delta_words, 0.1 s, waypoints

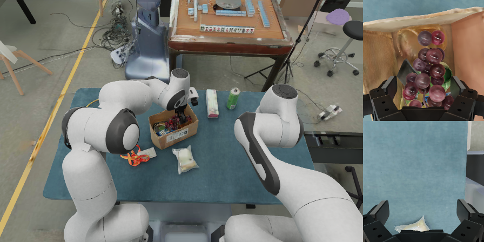R 300 794 406, 1 100 1, -4 1 -100, 85. L 5 984 655, -1 100 0, 33 0 -94, 68. Camera 1119, 2 84 54, 100 -2 0

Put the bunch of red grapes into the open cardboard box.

L left 1 up 51 near 1 tipnear 1 open 7
